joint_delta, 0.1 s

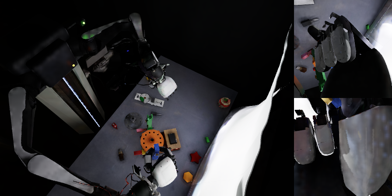R joints -8 -87 120 -87 60 66, 504 -16 241, -60 62 -50, -71 -70 -1, 17, tips 10 91 76, 10 49 81, 20 74 15, 38 74 5, 55 71 -2. L joints -10 -39 42 30 69 34, 331 268 187, -43 -11 -90, 90 6 -44, 32, tips 23 -100 76, 22 -41 77, 18 -72 14, 37 -71 3, 52 -70 -7. Camera 555 -161 951, -28 41 -87, 83 56 0

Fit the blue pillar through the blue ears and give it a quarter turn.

R491489516505506496483i500500500 L569538476547470469505t500500500i500499500
